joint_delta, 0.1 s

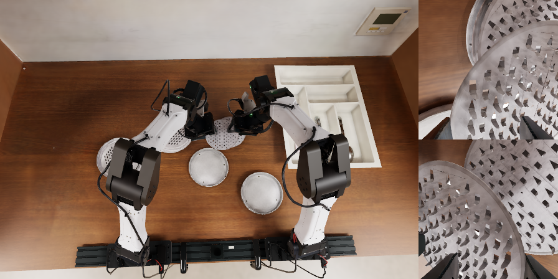R joints 14 119 90 -54 -28 14, 387 -72 87, -2 49 -87, 1 -87 -49, 41. L joints -23 120 91 -49 25 -28, 381 15 80, -2 -47 -88, 7 -88 47, 42. Camera 35 45 931, 36 -3 -93, -3 -100 2

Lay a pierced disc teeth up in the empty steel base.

R545429402553494557501 L514407384535518527499
